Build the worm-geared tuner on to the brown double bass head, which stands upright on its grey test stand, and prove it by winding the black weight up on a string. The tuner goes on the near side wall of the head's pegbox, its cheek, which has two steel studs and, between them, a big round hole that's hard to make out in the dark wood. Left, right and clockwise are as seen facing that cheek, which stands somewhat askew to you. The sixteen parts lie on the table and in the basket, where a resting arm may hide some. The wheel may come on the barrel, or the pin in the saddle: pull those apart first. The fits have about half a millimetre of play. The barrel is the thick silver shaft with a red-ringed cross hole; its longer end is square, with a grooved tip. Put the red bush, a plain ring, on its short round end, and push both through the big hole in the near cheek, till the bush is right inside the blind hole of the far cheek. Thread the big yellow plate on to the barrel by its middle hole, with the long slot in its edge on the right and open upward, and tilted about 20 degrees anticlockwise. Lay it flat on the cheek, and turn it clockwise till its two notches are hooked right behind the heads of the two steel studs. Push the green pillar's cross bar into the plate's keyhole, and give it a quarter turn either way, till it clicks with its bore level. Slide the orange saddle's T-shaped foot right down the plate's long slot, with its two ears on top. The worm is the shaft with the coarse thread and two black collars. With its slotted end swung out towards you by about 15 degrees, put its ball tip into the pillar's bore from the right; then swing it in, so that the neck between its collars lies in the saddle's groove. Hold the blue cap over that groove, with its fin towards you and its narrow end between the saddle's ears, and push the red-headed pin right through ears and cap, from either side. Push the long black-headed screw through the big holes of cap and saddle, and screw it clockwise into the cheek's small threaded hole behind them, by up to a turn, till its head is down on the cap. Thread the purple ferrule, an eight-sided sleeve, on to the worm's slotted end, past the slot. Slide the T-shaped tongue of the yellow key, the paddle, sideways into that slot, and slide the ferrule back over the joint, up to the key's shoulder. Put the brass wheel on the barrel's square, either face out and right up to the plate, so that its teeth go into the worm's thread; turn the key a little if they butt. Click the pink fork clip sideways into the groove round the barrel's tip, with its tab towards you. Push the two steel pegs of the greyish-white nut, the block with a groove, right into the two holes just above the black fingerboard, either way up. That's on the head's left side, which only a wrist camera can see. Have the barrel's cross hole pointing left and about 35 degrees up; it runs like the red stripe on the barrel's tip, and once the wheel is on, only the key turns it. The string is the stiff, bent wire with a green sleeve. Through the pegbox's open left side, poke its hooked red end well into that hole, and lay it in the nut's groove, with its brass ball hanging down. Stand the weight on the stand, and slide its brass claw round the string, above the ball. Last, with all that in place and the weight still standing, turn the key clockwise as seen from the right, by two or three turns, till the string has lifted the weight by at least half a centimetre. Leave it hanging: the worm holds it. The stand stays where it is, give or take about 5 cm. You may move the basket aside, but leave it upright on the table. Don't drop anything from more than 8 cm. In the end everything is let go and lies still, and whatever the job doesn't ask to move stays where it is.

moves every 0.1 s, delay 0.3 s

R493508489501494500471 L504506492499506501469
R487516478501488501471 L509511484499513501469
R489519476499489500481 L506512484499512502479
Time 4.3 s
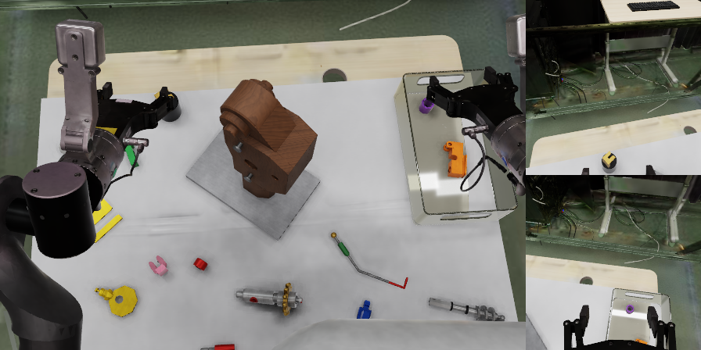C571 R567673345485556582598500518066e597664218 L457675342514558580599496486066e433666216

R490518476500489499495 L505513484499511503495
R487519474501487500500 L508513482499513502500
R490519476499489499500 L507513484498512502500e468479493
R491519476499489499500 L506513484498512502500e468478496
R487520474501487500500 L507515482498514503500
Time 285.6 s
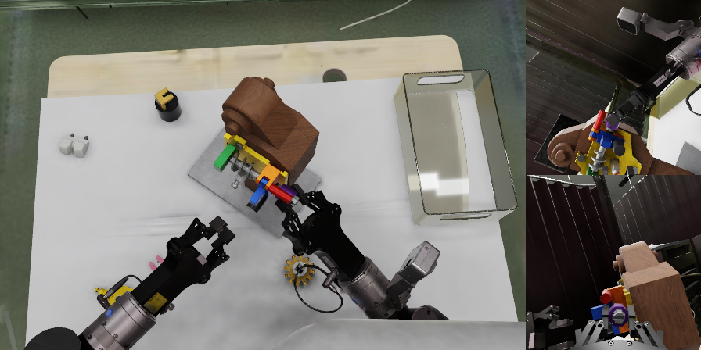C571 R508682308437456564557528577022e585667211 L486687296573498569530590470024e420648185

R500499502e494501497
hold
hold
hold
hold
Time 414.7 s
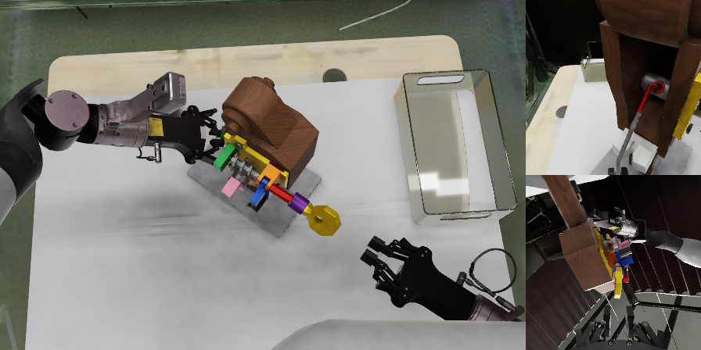C571 R534684289418498557448461424018e636623242 L485714340583554510509505401009e415627273

L502500499
hold
hold
hold
L501500500500500501492
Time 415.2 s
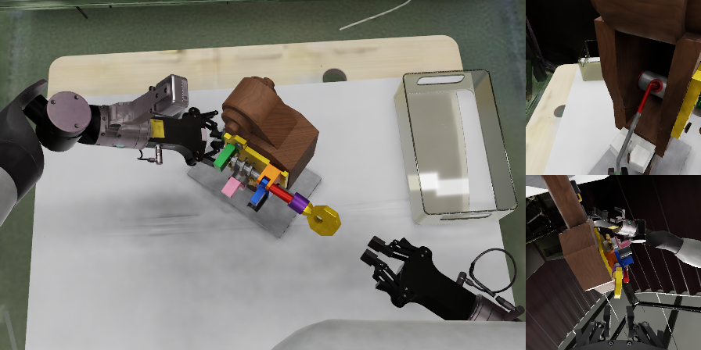C571 R534684289418498557448461424018e636623242 L486714339583555510509505401009e415627274

L502500500
L502500500
L502501500
L502501499
L503502498
L502502498
L503502498
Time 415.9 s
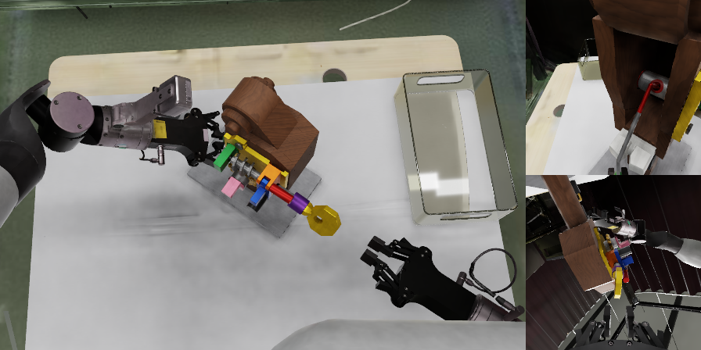C571 R534684289418498557448461424018e636623242 L486715339583555510509505401009e415627274

L503502498
L503502498
L503502498
L503502498
L503502498
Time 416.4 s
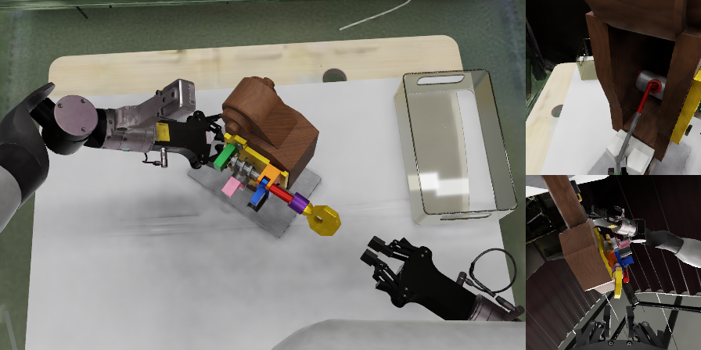C571 R534684289418498557448461424018e636623242 L487716338583555510509505401009e415628274

L502502498
L503502498
L503502498
L502501499
hold
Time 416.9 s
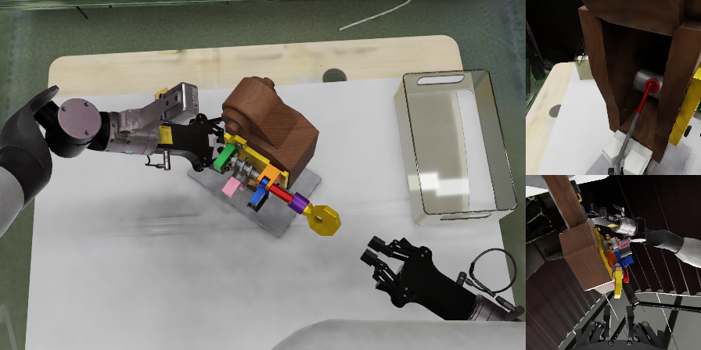C571 R534684289418498557448461424018e636623242 L488717338583555510509505401009e416628273

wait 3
L500500500501500500514
L500500500501500500508
L500500499500500500505
hold
hold
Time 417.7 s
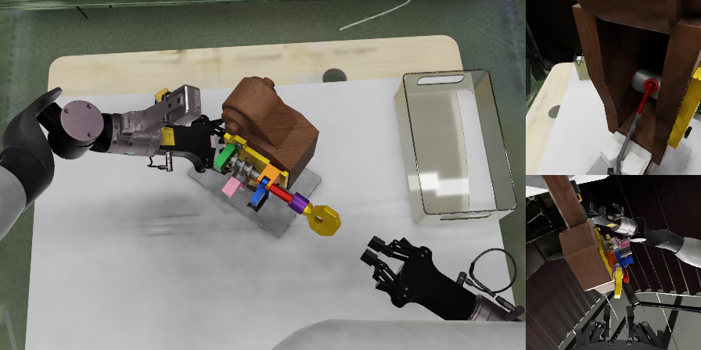C571 R534684289418498557448461424018e636623242 L489717337583555511509506401017e415628273

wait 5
L491493498
L481487496
L471486501500494500540
L467489504500488499540
L472497508500484499532
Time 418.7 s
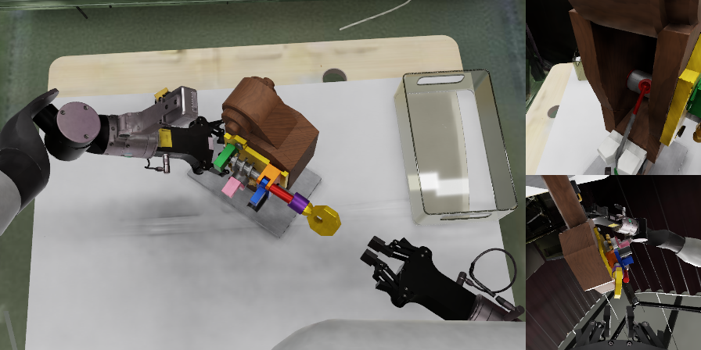C571 R534684289418498557448461424018e636623242 L485715336583555510509505401017e412627271

L479504510500482498514
L484506508500482498505
L483508508500482498500
L483507509500482498500
L483508508499482498500
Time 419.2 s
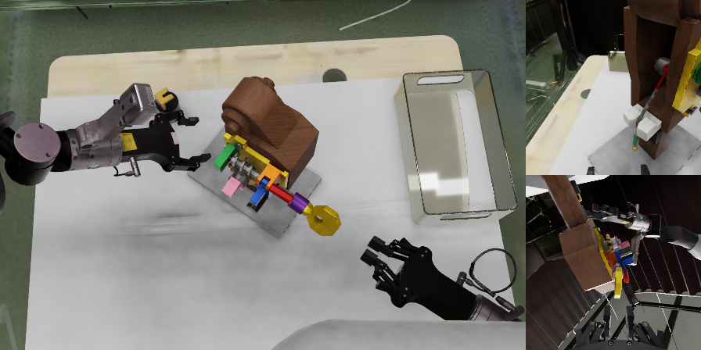C571 R534684289418498557448461424018e636623242 L471714341576553537540506409060e403624263

L483507509499482498500e494508485
L483508509500482498500e495509486
L483508509500481498500
L484508508500482498500
L485507508500482498500
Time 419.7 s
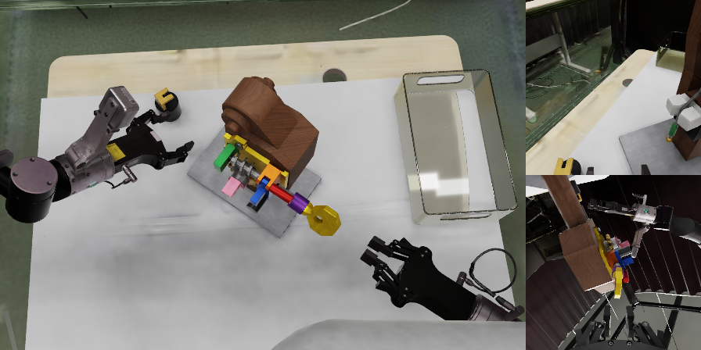C571 R534684289418498557448461424018e636623242 L462718347563551559567505426060e400626257

L485507508500483498500
L492504504500490498500
L498506505500495498500
L500508507500495499500
L499508507500495500500
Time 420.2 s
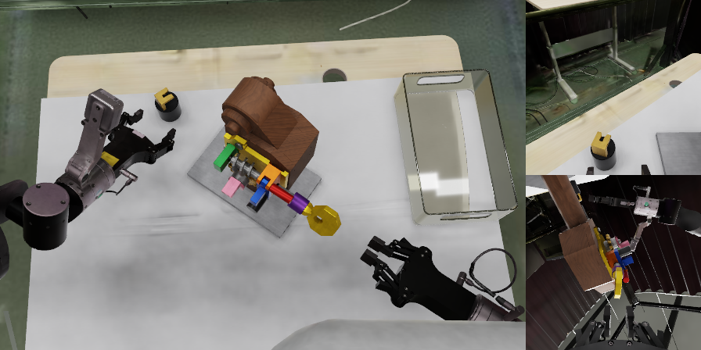C571 R534684289418498557448461424018e636623242 L454722351543550575586502449060e401630254

L499506505500497499500
L498506505500497499500
L498506505500497500500
L499505505500497500500
L499505505500497499500
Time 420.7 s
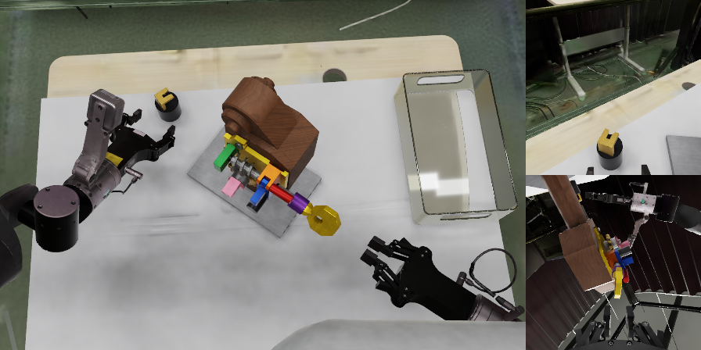C571 R534684289418498557448461424018e636623242 L453725353539549578589501455060e403633255

L499503503
hold
hold
hold
hold
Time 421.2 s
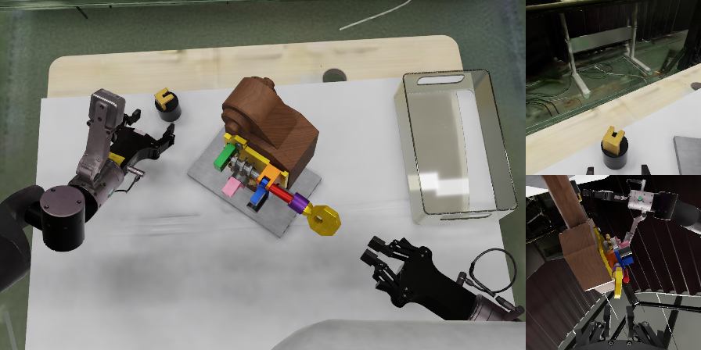C571 R534684289418498557448461424018e636623242 L452727355537549579591501458060e406635257

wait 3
L504505507500499500500
L507510514500498500500
L509511515500498499500
L506510513499498499500
L504508510
L504506508
L503505507
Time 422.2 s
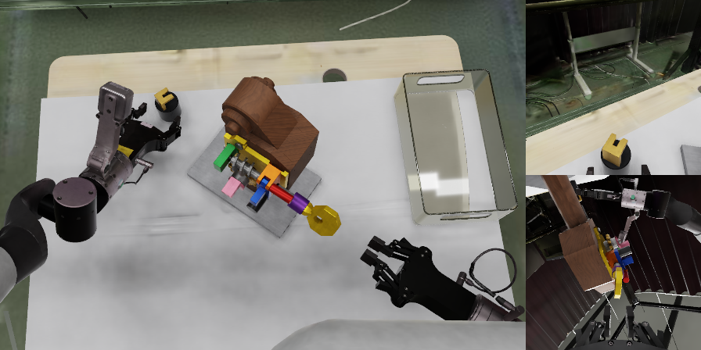C571 R534684289418498557448461424018e636623242 L455731360535549580592499460060e410638259

L503504506
L502504506
L502504506
L502504506
L502503504
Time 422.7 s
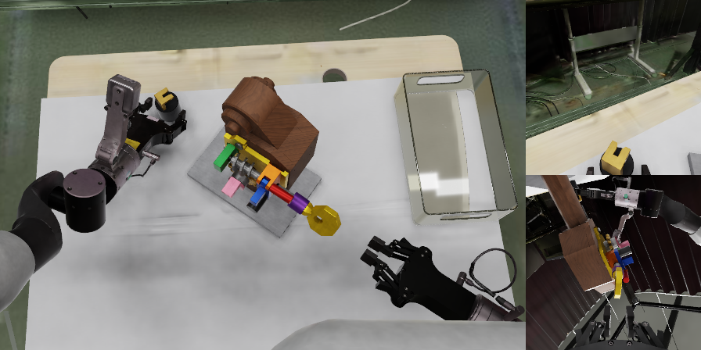C571 R534684289418498557448461424018e636623242 L456733364535549580592499461060e414641262

L501502502
hold
L500500500500499500460
L500500500500499500460
L501500499500500500460
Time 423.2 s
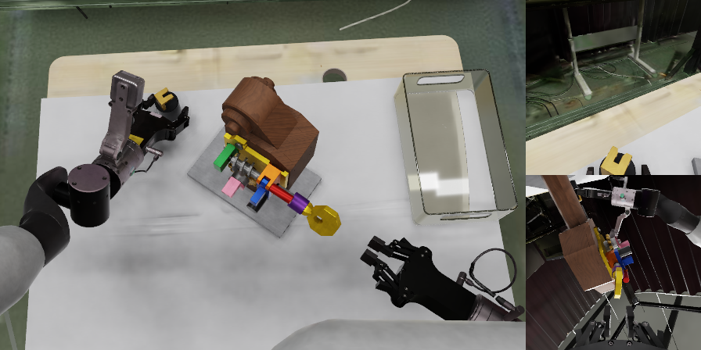C571 R534684289418498557448461424018e636623242 L457734366534549580592500461054e417642263

L500500499500500500460
L500500499500500500460
L501500499500500500460
hold
hold
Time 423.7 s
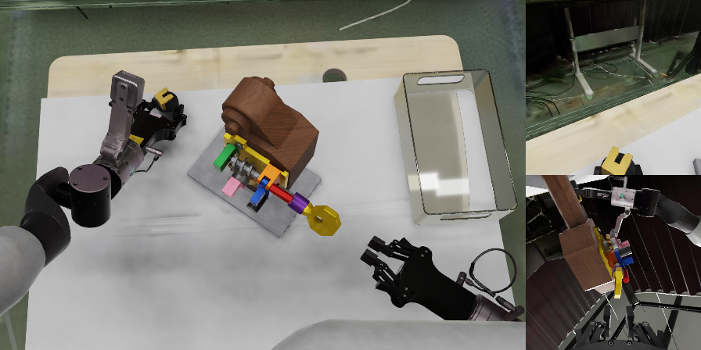C571 R534684289418498557448461424018e636623242 L457734366534549580592500462042e416642263

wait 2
L501490499
L501479499500502500490
L506476496501509500490
L510478494502514500490
L512488489501516500490
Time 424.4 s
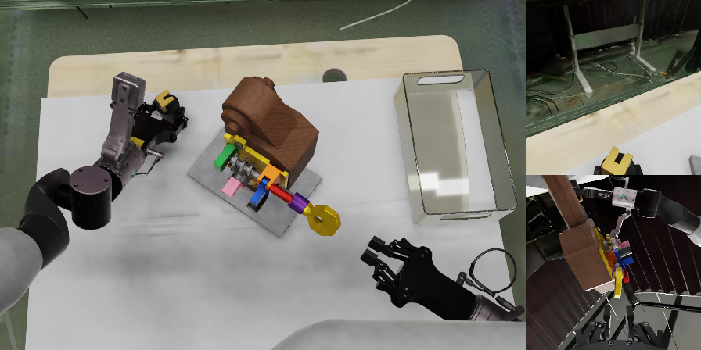C571 R534684289418498557448461424018e636623242 L458732364535551579592499460042e414641262

L512492489501516500490
L511494490501516501490
L510494491501516501490
L510493491501517500490
L512494491501517500490
